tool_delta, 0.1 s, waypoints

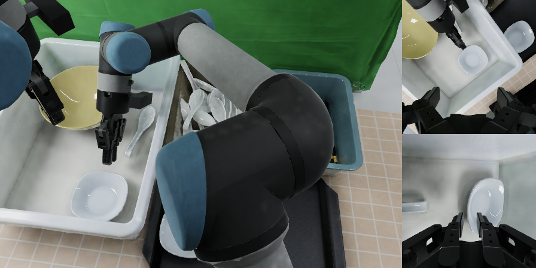R -217 722 443, -13 75 -65, -14 -66 -74, 22. L -254 440 370, 2 100 -1, 67 -1 -74, 85. Camera 792, 0 82 57, 100 0 0

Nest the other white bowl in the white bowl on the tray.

R499498517501500500501 L500500500
